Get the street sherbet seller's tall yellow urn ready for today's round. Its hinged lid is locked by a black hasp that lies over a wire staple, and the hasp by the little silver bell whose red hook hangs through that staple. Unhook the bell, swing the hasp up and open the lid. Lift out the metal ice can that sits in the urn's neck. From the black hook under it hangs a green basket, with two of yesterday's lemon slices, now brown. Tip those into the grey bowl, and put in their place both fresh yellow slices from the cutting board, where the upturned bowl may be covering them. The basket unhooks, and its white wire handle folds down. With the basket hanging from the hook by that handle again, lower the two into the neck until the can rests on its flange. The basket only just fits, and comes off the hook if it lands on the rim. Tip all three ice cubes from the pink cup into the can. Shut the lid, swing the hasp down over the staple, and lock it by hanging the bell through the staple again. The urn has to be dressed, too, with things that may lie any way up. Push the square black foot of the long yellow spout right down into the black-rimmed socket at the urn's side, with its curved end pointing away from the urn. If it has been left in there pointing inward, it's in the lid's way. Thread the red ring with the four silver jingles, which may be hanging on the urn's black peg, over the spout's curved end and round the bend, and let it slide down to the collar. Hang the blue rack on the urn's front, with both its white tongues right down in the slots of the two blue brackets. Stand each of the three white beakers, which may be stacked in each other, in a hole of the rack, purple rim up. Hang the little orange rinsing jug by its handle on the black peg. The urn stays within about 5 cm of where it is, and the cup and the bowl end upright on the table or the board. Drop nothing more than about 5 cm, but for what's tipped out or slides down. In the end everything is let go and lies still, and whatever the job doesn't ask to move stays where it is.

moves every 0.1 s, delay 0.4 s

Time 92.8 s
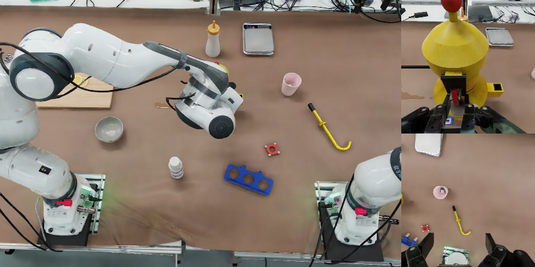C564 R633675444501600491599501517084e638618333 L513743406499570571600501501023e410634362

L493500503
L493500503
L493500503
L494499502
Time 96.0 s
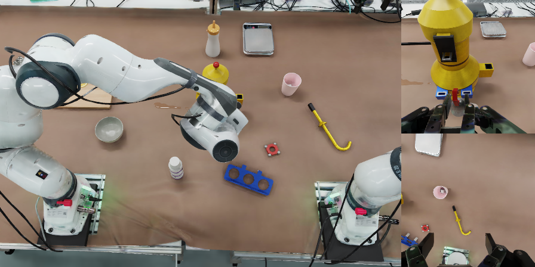C564 R633675444501600491599501517084e638618333 L518749390500570571600502498023e417636358

L527550487
L524549489
L522547491
L519544491
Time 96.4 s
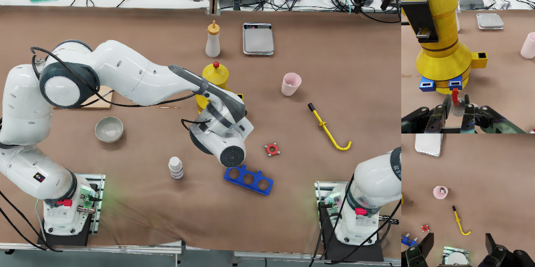C564 R633675444501600491599501517084e638618333 L524759389501571570600502497023e424644362

L515542491
L512539492
L510536492
L509534492
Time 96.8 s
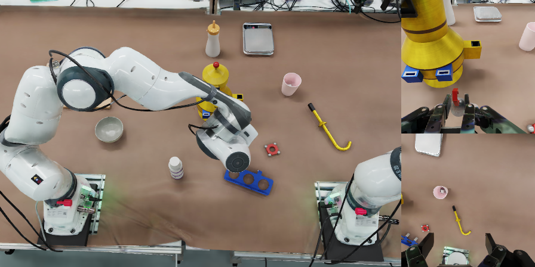C564 R633675444501600491599501517084e638618333 L528767387501572570600501497023e429650363

L508533492
L508530492
L508530491
L508531491
